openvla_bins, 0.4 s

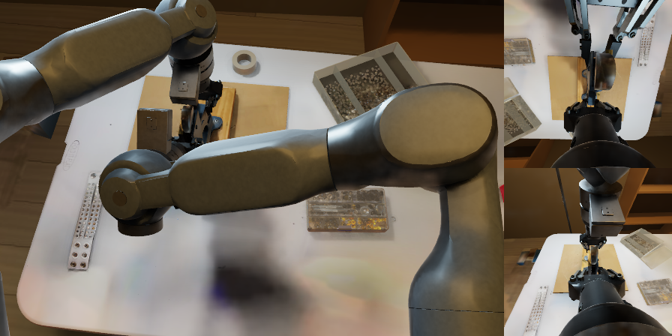R -117 -53 843, 9 -26 96, 99 7 -7, 27. L -104 -119 944, -1 32 95, -100 -8 2, 19. Camera 925, 0 -43 -90

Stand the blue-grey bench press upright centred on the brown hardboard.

128 130 132 128 128 128 0 128 130 132 128 128 128 0
